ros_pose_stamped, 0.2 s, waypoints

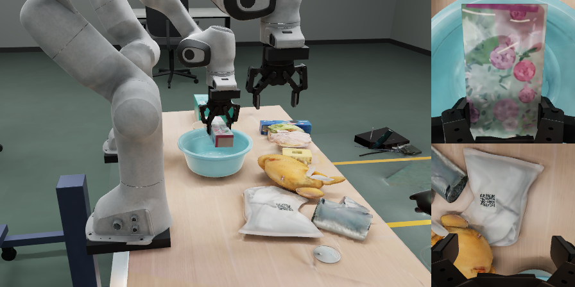R 335 -248 336, 2 2 -100, -100 2 -2, 85. L 249 75 144, -2 -2 -100, -100 -7 2, 51. Camera 36 -1167 658, 15 90 -41, 99 -16 1
right_pose: {position: {x: 0.3354, y: -0.2483, z: 0.3362}, orientation: {x: -0.699, y: 0.715, z: -0.001, w: 0.016}}
right_gripper: {position: 0.0850}
left_pose: {position: {x: 0.2494, y: 0.0752, z: 0.1443}, orientation: {x: 0.732, y: -0.681, z: -0.001, w: 0.015}}
left_gripper: {position: 0.0509}

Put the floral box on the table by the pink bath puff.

left_pose: {position: {x: 0.2488, y: 0.0827, z: 0.1480}, orientation: {x: 0.735, y: -0.678, z: -0.003, w: -0.001}}
left_gripper: {position: 0.0109}
